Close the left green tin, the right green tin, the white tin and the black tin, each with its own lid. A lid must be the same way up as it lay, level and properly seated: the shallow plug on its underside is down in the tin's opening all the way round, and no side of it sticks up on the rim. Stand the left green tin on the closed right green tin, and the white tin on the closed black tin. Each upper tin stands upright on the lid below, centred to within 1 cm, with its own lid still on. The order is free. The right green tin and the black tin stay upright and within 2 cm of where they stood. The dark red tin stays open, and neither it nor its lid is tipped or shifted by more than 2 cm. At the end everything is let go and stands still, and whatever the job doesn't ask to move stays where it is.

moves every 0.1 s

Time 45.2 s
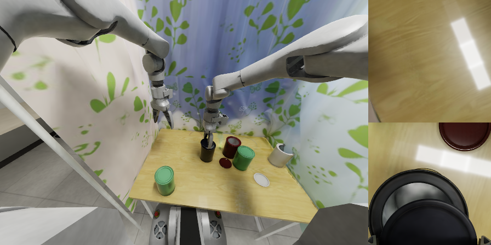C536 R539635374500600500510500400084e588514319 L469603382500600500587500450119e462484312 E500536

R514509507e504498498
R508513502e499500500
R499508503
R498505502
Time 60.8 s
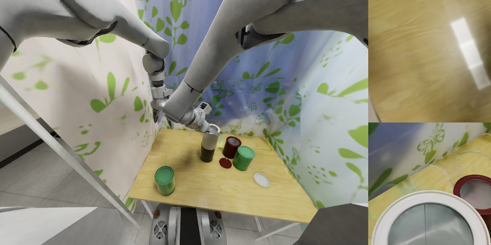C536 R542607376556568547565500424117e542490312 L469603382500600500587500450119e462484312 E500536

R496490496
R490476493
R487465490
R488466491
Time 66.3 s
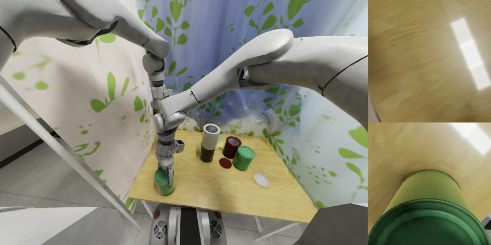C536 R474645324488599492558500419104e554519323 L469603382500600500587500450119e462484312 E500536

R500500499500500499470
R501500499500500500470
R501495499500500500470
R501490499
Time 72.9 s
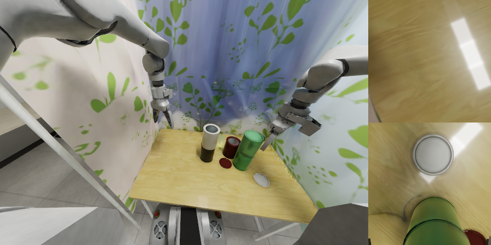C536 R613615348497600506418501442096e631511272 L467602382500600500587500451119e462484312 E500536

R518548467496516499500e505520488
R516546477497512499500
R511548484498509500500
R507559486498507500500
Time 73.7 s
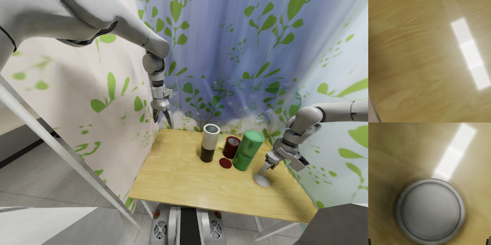C536 R622658336500600501407500462096e631525273 L467602381500600500587500451119e462484312 E500536

R502548491498503500500
R500535494
R499526496
R498513499
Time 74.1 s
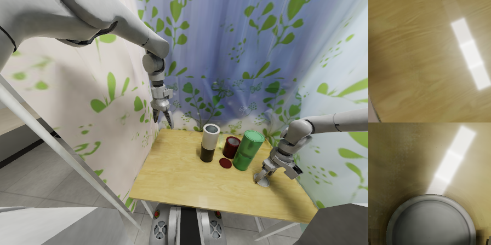C536 R623670334500600500407500464096e630529278 L467602381500600500587500451119e462484312 E500536

R497505500
R497501502
R497500503
R497500503
R497500503
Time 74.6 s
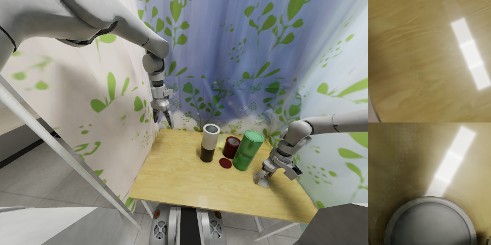C536 R623671334500600500407500464096e630529278 L467602381500600500587500451119e462484312 E500536

R497500502
R499500501
hold
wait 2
R500505499
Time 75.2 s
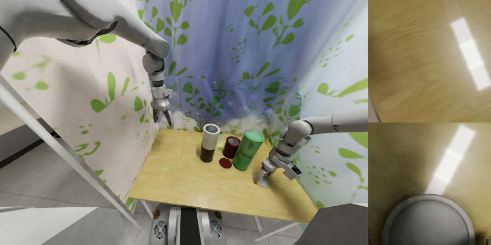C536 R623671334500600500407500464096e630529278 L467602381500600500587500451119e462484312 E500536

R501509498
R501509498
R500507499
R499504499
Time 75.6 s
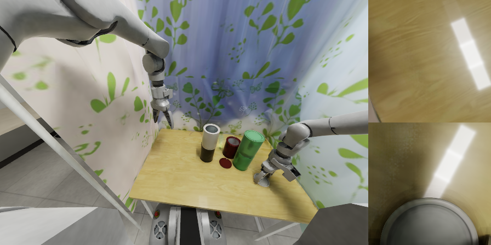C536 R623674334500600500407500464096e629530279 L467602381500600500587500451119e462484312 E500536

hold
hold
hold
R500500500500500500463
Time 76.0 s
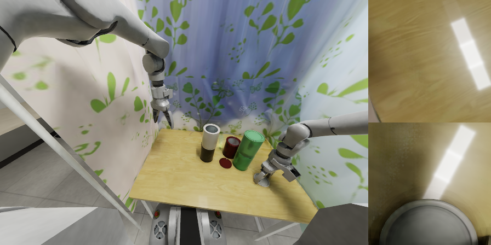C536 R623674334500600500407500464090e629530279 L467602381500600500587500451119e462484312 E500536

R500500500500499500463
R500500500500499500476
R501500500500500500477
R501495500500500500477
R500490500
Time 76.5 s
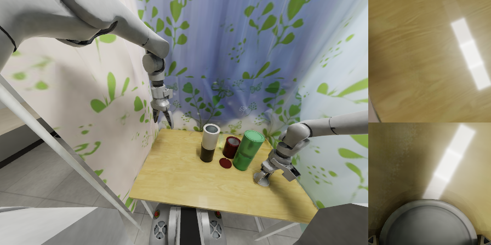C536 R622673334500600500407500464083e630530278 L467602381500600500587500451119e462484312 E500536

R501475499
R502463499
R501444502
R500432503
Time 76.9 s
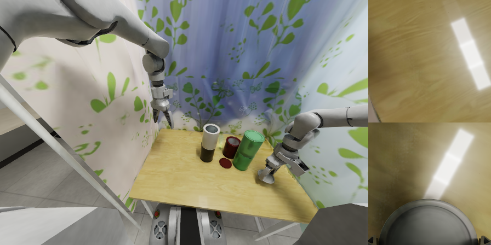C536 R623658332500600499407500464083e631525272 L467602381500600500587500451119e462484312 E500536

R499424506
R499423507
R499422506
R500422505
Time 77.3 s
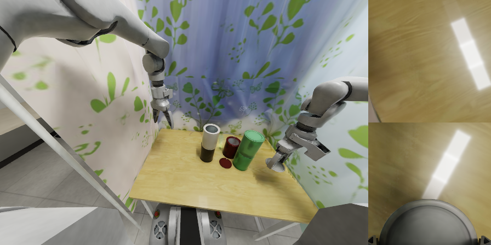C536 R622629332499600499407499464083e633519266 L467602381500600500587500451119e462484312 E500536

R501426504
R502427508
R498436511
R495449510
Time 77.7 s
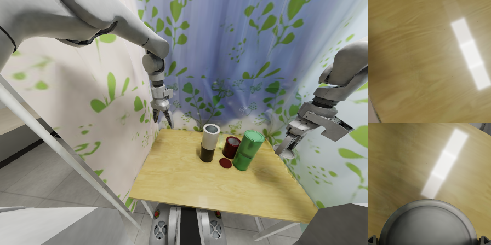C536 R620604334499600500407499464083e631503266 L467602381500600500587500451119e462484312 E500536

R484468512
R474479517
R461493521
R451500527
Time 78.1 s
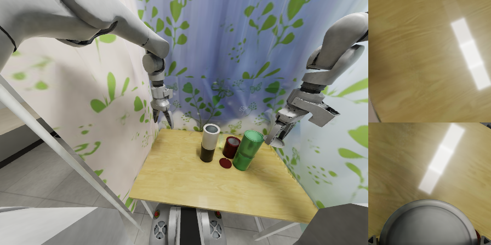C536 R606595343498600501407499464083e625492275 L467602381500600500587500451119e462484312 E500536

R445504532e464467546
R443504534e458470547
R442502536
R441503536
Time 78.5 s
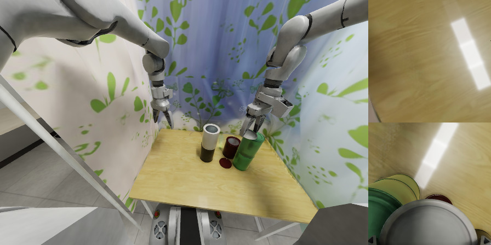C536 R581595356498600500406499465083e609483293 L467602381500600500587500451119e462484312 E500536

R441504535
R440504535
R442504534
R444504531
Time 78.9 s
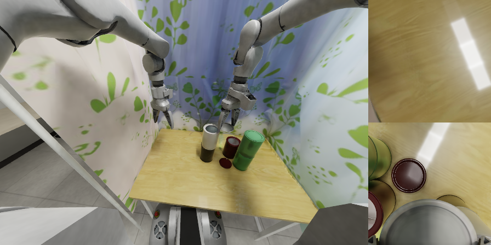C536 R560596369499600501406499465084e591482307 L467602381500600500587500451119e462484312 E500536

R455508524
R463512518
R477516510e473512513
R486518504e483508507
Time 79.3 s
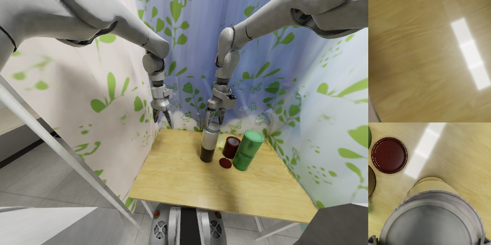C536 R544600377499600500407500464084e575489316 L467602381500600500587500451119e462484312 E500536

R496513502
R498509501
R502505500
R502503500
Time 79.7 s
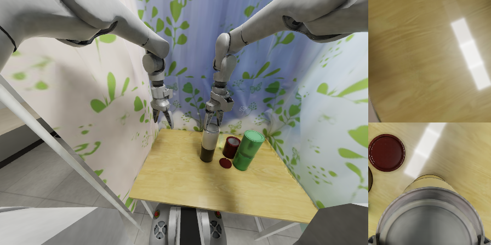C536 R543603378500600500407500464084e573490317 L467602381500600500587500451119e462484312 E500536

R502501500
R502501500
R503501500
R503501499
R502501499
hold
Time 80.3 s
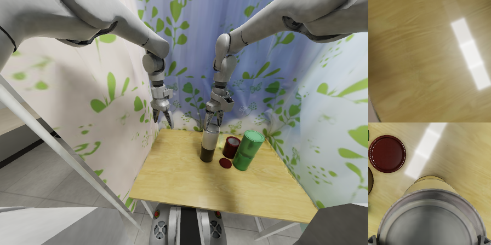C536 R543603378500600500407500464084e573490317 L467602381500600500587500451119e462484312 E500536

hold
hold
R500501501500500500514
R500502501500500500513
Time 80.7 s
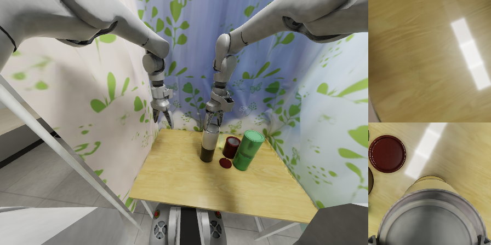C536 R543603378500600500407500464088e573490317 L467602381500600500587500451119e462484312 E500536

R498502499500500500511
R496502498
R494501498
R494499499
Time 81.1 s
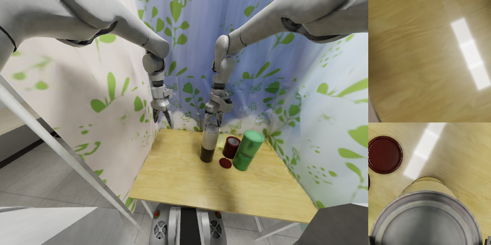C536 R542604377500600500407499464094e573490317 L467602381500600500587500451119e462484312 E500536

R495499499
R496499499
R497497500
R499496501
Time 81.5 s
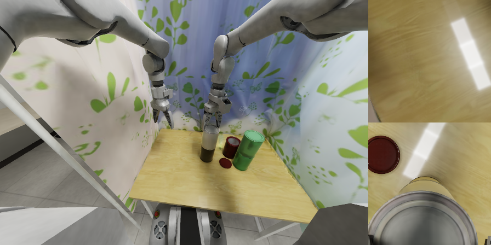C536 R540604376500600500407500464094e572490317 L468602381500600500587500451119e462484312 E500536

R500489501
R500483500
R499486501
R498493501
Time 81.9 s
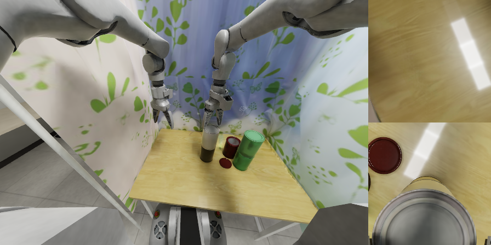C536 R541600376500600500406500465094e572488316 L467602381500600500587500451119e462484312 E500536

R498497500
R498498500
R498498500
R498498500
R498498500
hold
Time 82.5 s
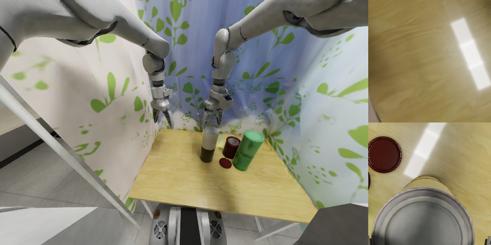C536 R540600376500600500407500464094e572488316 L467602381500600500587500451119e462484312 E500536

hold
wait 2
R500493500500500500525
R500486500500500500525
R500478501501500500515
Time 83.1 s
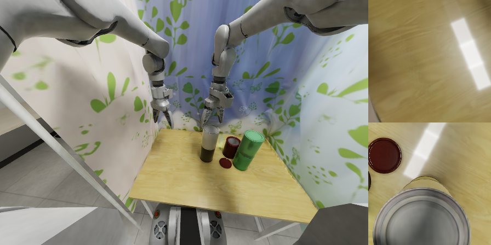C536 R540597376500600500407500464116e571487316 L468602381500600500587500451119e462484312 E500536

R500474501
R500477501
R500483501
R500491501
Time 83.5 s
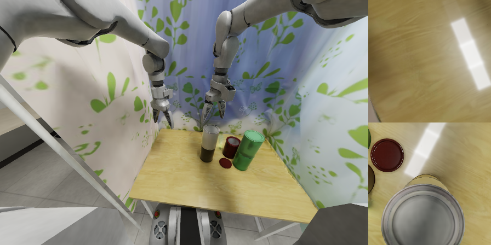C536 R540588376500600501407500464118e571485314 L468602381500600500587500451119e462484312 E500536

R500497501
hold
hold
hold
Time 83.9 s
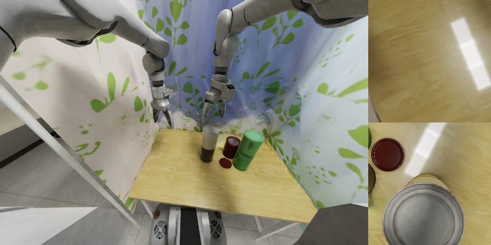C536 R540588376500600501407500464118e571485314 L468602381500600500587500451119e462484312 E500536

hold
hold
hold
hold
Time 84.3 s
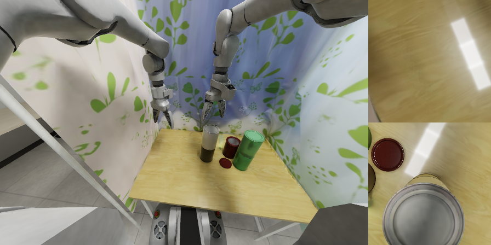C536 R540588376500600501407500464118e571485314 L468602381500600500587500451119e462484312 E500536

hold
hold
hold
hold
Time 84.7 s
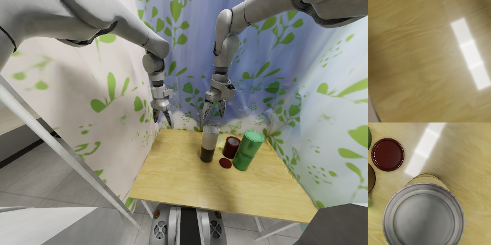C536 R540588376500600501407500464118e571485314 L468602381500600500587500451119e462484312 E500536

done
